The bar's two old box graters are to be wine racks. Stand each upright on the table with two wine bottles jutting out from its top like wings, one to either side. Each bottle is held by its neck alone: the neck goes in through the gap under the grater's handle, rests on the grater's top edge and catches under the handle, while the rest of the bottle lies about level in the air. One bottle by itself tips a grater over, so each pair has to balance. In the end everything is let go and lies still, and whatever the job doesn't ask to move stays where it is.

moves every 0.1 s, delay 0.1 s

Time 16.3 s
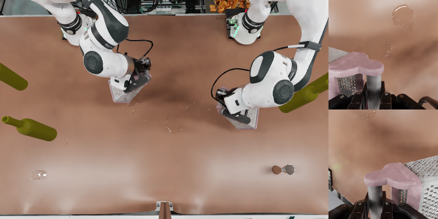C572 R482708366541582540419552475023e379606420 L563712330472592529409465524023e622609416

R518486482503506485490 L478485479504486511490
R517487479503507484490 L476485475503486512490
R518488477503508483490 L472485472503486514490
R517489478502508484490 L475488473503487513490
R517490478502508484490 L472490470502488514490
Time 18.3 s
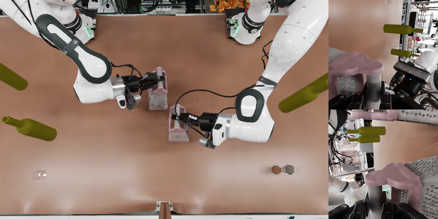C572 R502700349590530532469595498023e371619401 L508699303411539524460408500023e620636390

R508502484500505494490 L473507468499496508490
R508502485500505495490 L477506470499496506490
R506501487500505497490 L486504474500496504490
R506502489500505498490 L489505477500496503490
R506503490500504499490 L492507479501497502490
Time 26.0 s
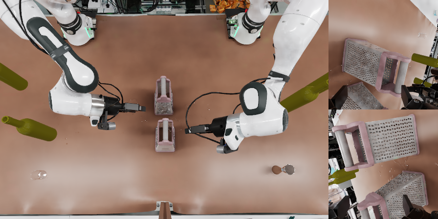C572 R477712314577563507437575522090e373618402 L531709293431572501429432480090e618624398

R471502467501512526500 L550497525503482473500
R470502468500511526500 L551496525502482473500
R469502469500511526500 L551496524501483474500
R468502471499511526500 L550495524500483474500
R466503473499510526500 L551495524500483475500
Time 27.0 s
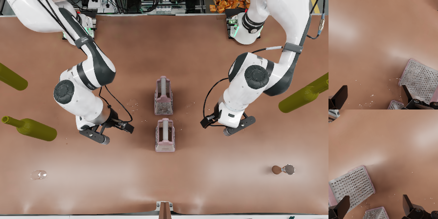C572 R456715295523596488412526539090e387619404 L557711302495599486411489455090e610611415

R458511483494508526500 L555496528498485476500
R456511485493508526500 L556497528497485476500
R455510487492508526500 L556497528496485476500
R453509490490508526500 L556498529495485476500
R452509493489508526500 L556498529494485476500
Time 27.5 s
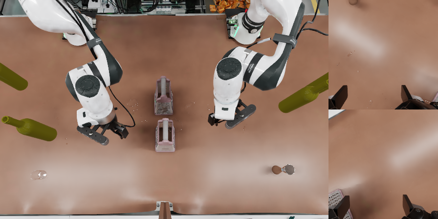C572 R444718290491597476411503545090e393620406 L571713307530594482419515444090e607610418

R451509498488509525500 L556499529493485476500
R449510503487509524500 L557500529492485476500
R447510507486509524500 L557502528490485477500
R445509510486508523500 L557504527490485477500
R445507513485508522500 L557506526489485478500
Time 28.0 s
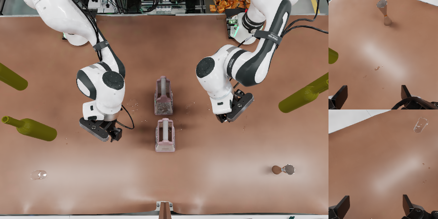C572 R431722289462584462417487554090e398620409 L587714314560577479435531431090e603611420

R444506515484509522500 L557508525489485477500
R443504517483510521500 L557509524487485478500
R444503519483510521500 L557510524487485478500
R445503520483510520500 L557510524486485478500
R446504520482510520500 L557510524485484479500
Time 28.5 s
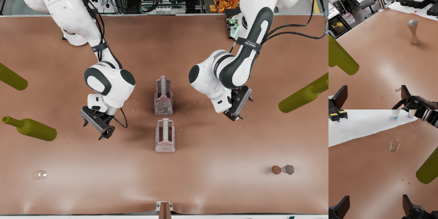C572 R415725293438562452428480566090e404620413 L602718320582554480456536418090e598614418

R446505519481510519500 L557510524484484479500
R447505518480510519500 L556510524484484480500
R447505518480511519500 L556510524484483480500
R448505518480511518500 L556509524483483481500
R449504518480512518500 L556509523483482481500
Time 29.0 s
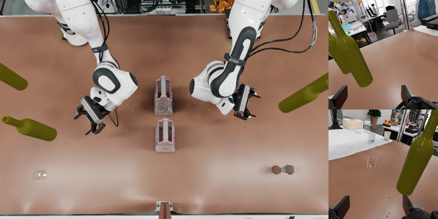C572 R398728301421536451443483580090e410624414 L619725326595529488480527406090e591623412

R449504518480512517500 L554508521483482481500
R449503516480511517500 L553507520483481482500
R449502513481510516500 L552508520483481484500
R449500507484508514500 L552507520485482487500
R452498502487506512500 L550506521488484490500
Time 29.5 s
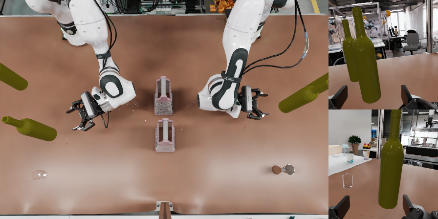C572 R382732308409512460459494591090e417632412 L635730331600506501500510400090e587634405

R461495497490504509500 L543502520491486494500
R467493494493502507500 L538499520494488496500
R472493492495501506500 L533496520495490498500
R474493492496501505500 L530495520496491499500e503495501
R475495492497501504500 L527495520497492500500e501495503
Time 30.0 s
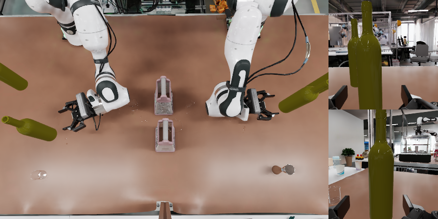C572 R372732308407504463463499593090e419637409 L646732332600499507507503400090e586639401

R479496493497500504500 L524497520497492500500
R481496493498499503500e501505496 L521498520498494501500
R482497493498499503500e501505497 L520499521498494501500
R482498492498499503500 L521499521499495501500
R482499494499499503500 L522499522499495501500
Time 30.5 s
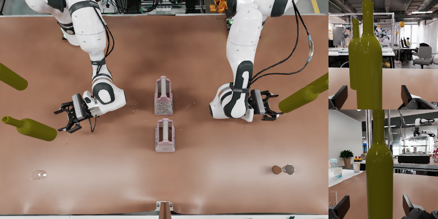C572 R368731307407503465465500593090e418637409 L650731332600499510510501400090e586640401

R483499494499499503500 L523499522499495501500e498491508
R485499494499498503500 L521499522499495501500e497492508
R488499495499498502500 L518498521499495501500
R489499495499498502500 L514498522499495501500
R490499496499498502500 L512498521499495501500
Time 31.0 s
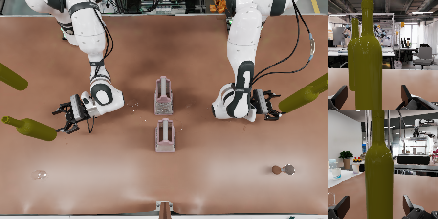C572 R366731306406502465465500594090e419638408 L652731332600498510510501400090e586640401

R490499496499498502500 L513499522499495502500
R490499496499498502500 L514499522499495502500
R490500498 L513499519499496502500
R492501500 L509498514499497501500
R494502502 L503497509
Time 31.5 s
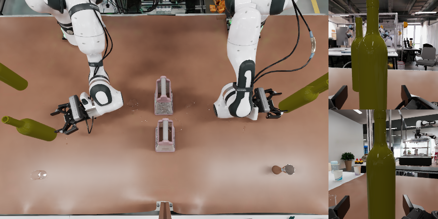C572 R364731305407500463463500593090e418639408 L656732336599498513513500401090e585639402

R497501502 L499497505
L497497502
L498498501
hold
R501499501
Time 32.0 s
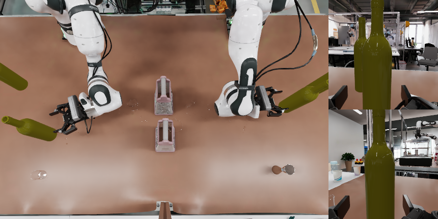C572 R363731305407500463463500593089e418639407 L655731337599500514514500401090e585638403

R501499501 L500502499
R501499501 L500502499
R501499501 L500502499
L500502498
L500502498
L501502498
L501501498
L501501498
L501501498
L501501498
L501501498
L500501498
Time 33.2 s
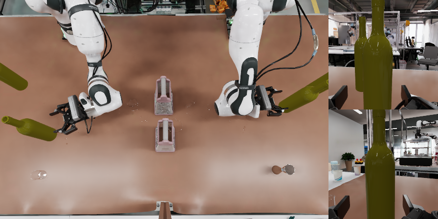C572 R364731305407500463463500593089e418638407 L656731338599500514514500401090e586637403

L500500498
L499500497
L499500497
L499499497
L499499498
hold
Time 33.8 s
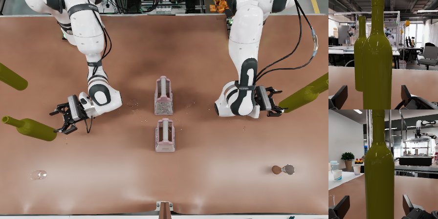C572 R364731305407500463463500593089e418638407 L656731337599500514514500401090e586638403

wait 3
R495501496 L507498500
R489502492 L514499500
R477502488 L526499502
R467502484 L536499504
R459502482 L544501506
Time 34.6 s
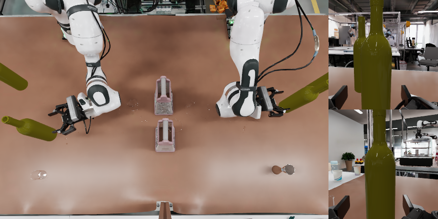C572 R360731303407500463463499593089e416638406 L660731337599499515515500401090e587638402

R457502481 L548502508e506492501
R461503483 L544502509e503493503
R466503484 L538501509
R474503487e502514492 L528500508
R480503488e505515494 L521500507500503501500
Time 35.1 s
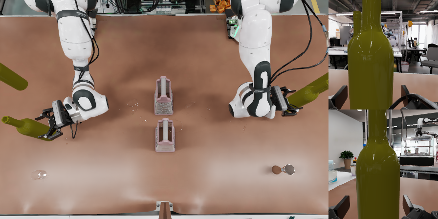C572 R346731298407503464464499593089e412638402 L676731339599499516516500401090e590638400

R486503490499499503500 L516501506500503501500
R490503491499499503500 L513501505500503502500e494497506
R492503492498499503500 L511501505e493498507
R493502493498499503500 L509499505
R494501493498499503500 L505499506
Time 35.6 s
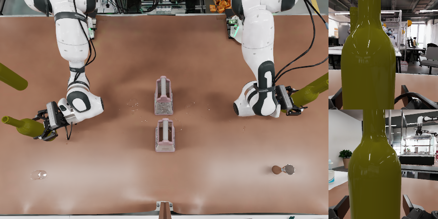C572 R342731297407503464464499593089e411638401 L680732339599500515515499401090e590637400

R495501494498499503500 L502499505
R496502494499499503460 L502500505501502500460
R496502494499499503460 L502500505501501500460
R497502493499499502460 L502500505501501500460
R497502493498499502460 L502500505501501501460
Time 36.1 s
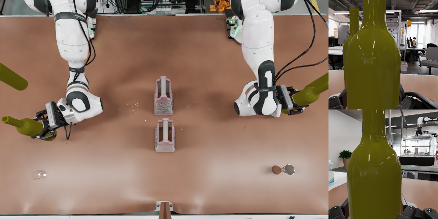C572 R341731297407502464464499593077e412639401 L681732340599500515515499401077e589637401

R497502494498499502460 L502500505501501501460
R499502494499499502460 L502500505501501501460e492500505
R502496497 L499494504e493497507
R504490500 L496488504
R504481501e503490510 L495479503
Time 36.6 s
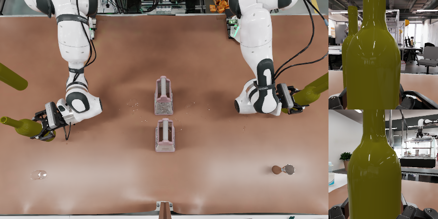C572 R340731296407500463463499593077e413640401 L681731340599500512512500401077e587637402

R504472501e501483513 L496470502
R502467503 L497467502
R501465507 L498466503501497501490
R500472509 L498472504501497501490e506479512
R499478511502503499490 L498477505501497501490e506482510
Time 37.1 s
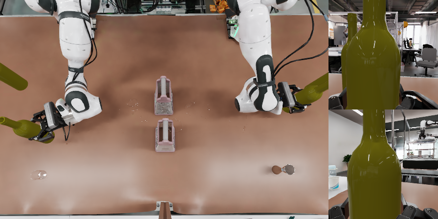C572 R341726294408498461461501592077e414640403 L681726340599499512512499401077e586635405

R499482512502503499490 L497482505
R498483512502503499490 L496486505
R499483512502503499490 L496487505
R499483511502503499490 L497487505501497501490
R500483510502503499490 L498488505501497501490
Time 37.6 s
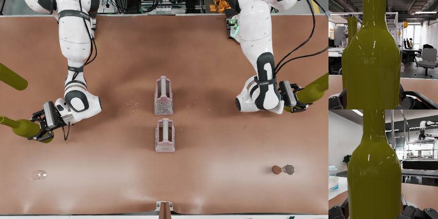C572 R341725295408499461461500592077e414638404 L681724340599499512512500401077e586633406

R501484507 L498490504
R502488504 L499494503
R502493502 L500498501
R501498500
R501502499 L501502499
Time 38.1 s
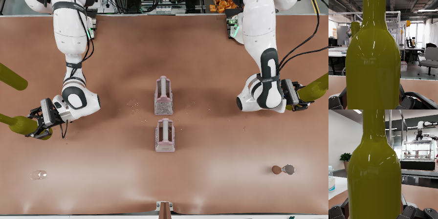C572 R341720297407501463463500593077e412634406 L680721341599501514514500401077e587630407

R501503498 L501503499
R501503498 L501502498
R501503498 L500502498
R500503498 L500502497
R500502498 L500502497
R499502497 L500502497
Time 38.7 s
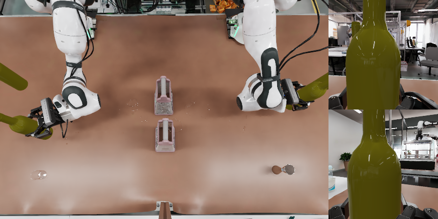C572 R341720297407501463463499593077e412633406 L680721342599501514514501401077e587630407

R499502497 L500502497
R499502497 L501502497
R500501497 L501502497
R500500496 L501501497
R501499496 L500501497
R500499497 L500500497
